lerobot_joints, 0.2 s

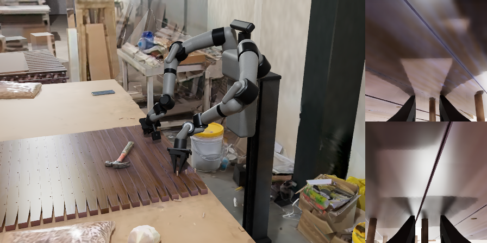R joints -74 22 -111 -84 3 61 -48, 413 -242 35, 10 -56 -82, 99 15 2, 19. L joints -50 48 -90 -109 -65 46 -76, 402 235 35, 30 50 -81, -86 51 0, 19. Camera 902 1708 826, -31 -89 -34, -94 34 0
{"right_j1.pos": -73.8, "right_j2.pos": 22.1, "right_j3.pos": -110.8, "right_j4.pos": -83.8, "right_j5.pos": 3.2, "right_j6.pos": 60.6, "right_j7.pos": -47.9, "right_grip.pos": 21, "left_j1.pos": -50.4, "left_j2.pos": 48.4, "left_j3.pos": -89.9, "left_j4.pos": -108.7, "left_j5.pos": -64.7, "left_j6.pos": 46.2, "left_j7.pos": -76.2, "left_grip.pos": 21}

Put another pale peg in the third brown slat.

{"right_j1.pos": -73.8, "right_j2.pos": 22.2, "right_j3.pos": -111.1, "right_j4.pos": -83.7, "right_j5.pos": 3.2, "right_j6.pos": 60.2, "right_j7.pos": -48.2, "right_grip.pos": 22, "left_j1.pos": -50.6, "left_j2.pos": 48.8, "left_j3.pos": -89.8, "left_j4.pos": -107.9, "left_j5.pos": -64.9, "left_j6.pos": 46.5, "left_j7.pos": -76.4, "left_grip.pos": 22}
